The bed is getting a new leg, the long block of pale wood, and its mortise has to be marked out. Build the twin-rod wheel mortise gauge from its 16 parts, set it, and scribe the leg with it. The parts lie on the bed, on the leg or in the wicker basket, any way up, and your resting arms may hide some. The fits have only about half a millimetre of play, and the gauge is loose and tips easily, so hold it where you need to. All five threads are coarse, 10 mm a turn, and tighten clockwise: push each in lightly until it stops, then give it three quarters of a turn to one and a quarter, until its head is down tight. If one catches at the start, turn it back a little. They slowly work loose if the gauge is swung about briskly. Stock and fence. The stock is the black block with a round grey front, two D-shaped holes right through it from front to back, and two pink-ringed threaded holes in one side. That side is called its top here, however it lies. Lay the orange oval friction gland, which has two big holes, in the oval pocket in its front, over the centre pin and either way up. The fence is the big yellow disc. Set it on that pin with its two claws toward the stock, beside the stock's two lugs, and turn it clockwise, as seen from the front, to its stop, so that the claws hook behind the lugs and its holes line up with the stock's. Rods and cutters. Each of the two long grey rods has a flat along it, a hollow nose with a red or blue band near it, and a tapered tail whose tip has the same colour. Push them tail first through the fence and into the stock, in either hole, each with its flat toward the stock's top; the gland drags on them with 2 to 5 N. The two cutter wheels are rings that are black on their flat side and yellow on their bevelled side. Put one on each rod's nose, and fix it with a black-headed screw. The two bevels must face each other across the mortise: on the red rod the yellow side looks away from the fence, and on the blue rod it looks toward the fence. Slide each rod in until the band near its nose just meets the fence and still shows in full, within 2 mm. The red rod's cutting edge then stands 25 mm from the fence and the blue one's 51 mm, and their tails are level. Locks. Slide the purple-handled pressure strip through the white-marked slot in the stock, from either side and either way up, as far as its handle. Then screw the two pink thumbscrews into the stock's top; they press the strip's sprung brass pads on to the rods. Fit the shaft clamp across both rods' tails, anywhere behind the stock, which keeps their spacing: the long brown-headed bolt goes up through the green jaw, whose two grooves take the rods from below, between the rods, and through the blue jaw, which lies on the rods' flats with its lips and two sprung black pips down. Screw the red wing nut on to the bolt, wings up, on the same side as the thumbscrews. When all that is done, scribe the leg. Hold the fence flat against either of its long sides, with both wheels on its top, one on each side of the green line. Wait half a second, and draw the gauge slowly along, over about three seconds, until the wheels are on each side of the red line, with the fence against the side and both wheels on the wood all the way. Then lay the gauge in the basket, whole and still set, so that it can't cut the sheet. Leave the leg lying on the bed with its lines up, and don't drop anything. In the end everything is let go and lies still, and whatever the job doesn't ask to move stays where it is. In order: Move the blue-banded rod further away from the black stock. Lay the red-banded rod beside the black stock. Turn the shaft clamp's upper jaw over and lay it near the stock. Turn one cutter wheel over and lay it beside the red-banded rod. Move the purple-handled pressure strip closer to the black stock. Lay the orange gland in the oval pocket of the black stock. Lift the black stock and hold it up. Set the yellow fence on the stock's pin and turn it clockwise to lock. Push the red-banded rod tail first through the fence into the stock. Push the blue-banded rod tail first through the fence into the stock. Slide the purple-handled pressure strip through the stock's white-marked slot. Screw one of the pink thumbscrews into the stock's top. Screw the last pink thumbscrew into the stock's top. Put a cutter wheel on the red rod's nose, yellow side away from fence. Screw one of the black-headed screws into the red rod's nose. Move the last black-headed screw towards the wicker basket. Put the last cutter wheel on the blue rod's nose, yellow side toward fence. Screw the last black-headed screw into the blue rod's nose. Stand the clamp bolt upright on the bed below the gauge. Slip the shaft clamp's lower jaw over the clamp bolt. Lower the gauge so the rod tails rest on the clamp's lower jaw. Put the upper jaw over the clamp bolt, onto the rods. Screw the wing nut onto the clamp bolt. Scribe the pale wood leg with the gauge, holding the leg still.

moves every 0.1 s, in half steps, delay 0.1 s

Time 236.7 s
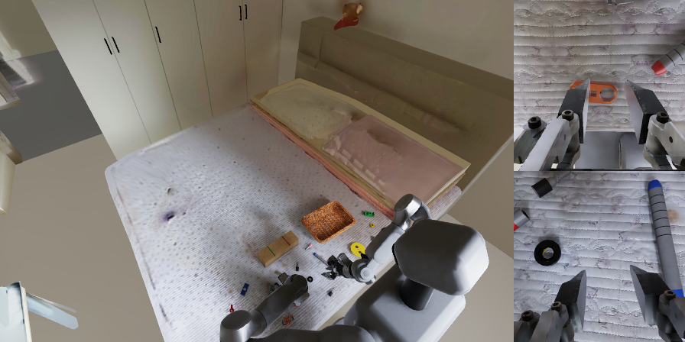C548 R591867395464587534569500572041e677753420 L536861347495600503583502556031e483742289

L505500465494510494500
L503498473496508495500
L500498486
L501506491
